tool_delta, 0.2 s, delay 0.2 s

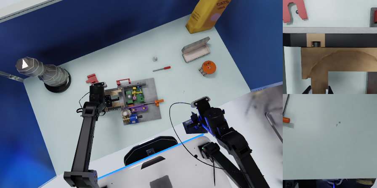R 253 772 35, -17 88 44, 93 0 36, 35. L -194 892 100, -1 97 25, 98 -4 18, 17. Camera 968, 0 99 15, 100 0 0

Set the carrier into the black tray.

R500500500500500500501 L500500499500500500512
